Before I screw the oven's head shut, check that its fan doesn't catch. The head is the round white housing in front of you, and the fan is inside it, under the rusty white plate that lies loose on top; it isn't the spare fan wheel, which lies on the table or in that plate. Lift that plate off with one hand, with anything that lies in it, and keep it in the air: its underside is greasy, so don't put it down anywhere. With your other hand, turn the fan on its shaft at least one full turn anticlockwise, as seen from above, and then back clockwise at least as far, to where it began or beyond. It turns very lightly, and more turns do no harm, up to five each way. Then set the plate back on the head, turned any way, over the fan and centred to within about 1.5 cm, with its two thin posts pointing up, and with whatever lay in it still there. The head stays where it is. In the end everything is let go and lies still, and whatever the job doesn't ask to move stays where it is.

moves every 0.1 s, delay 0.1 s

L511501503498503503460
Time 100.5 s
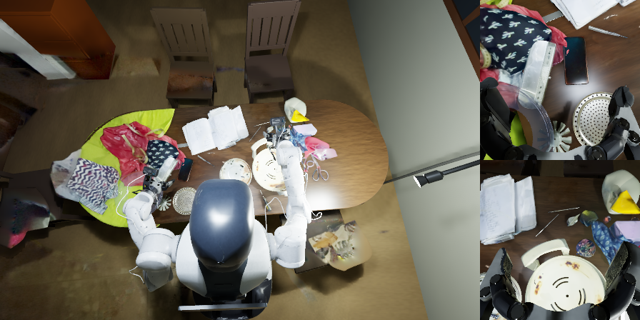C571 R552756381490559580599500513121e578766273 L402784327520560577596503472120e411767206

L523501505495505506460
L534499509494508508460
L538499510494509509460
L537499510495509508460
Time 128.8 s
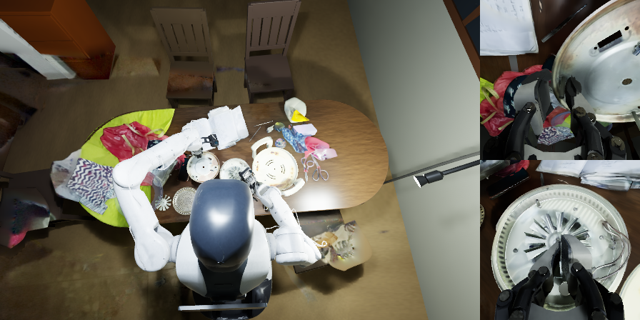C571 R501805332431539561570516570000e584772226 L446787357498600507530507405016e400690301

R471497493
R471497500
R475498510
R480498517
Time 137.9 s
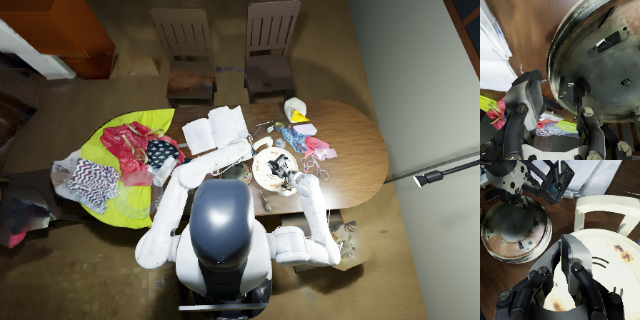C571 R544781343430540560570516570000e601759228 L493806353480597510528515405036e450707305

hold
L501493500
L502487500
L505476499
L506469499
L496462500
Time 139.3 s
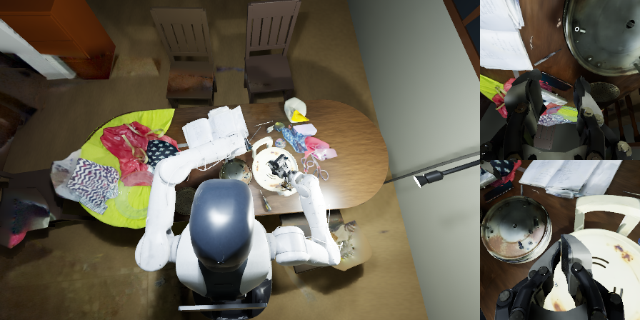C571 R544781343430540560570516570000e601759228 L485785352480597510528515405036e439692307

Le503496499
hold
hold
hold
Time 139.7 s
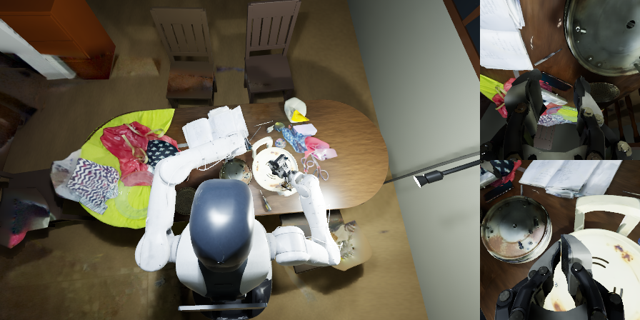C571 R544781343430540560570516570000e601759228 L485785352480597510528515405036e439691307

hold
hold
hold
hold
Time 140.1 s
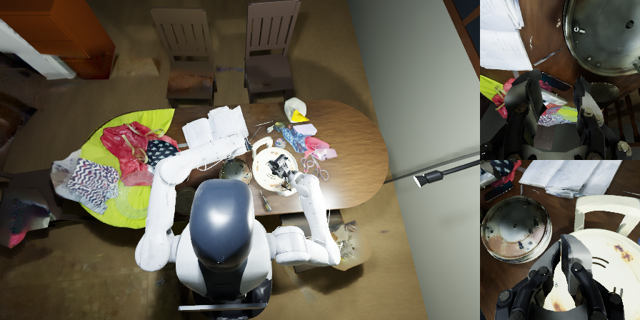C571 R544781343430540560570516570000e601759228 L485785352480597510528515405036e439691307

hold
hold
hold
hold
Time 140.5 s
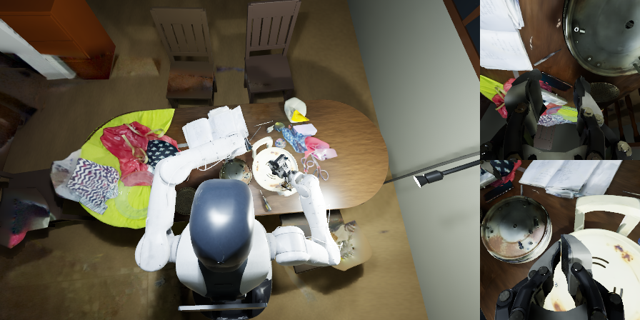C571 R544781343430540560570516570000e601759228 L485785352480597510528515405036e439691307

hold
hold
hold
hold
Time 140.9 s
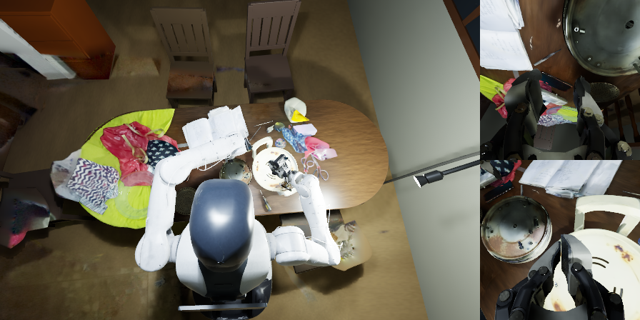C571 R544781343430540560570516570000e601759228 L485785352480597510528515405036e439691307

hold
hold
hold
hold
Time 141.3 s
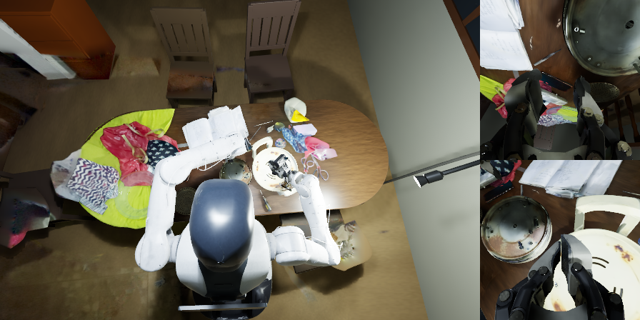C571 R544781343430540560570516570000e601759228 L485785352480597510528515405036e439691307

done
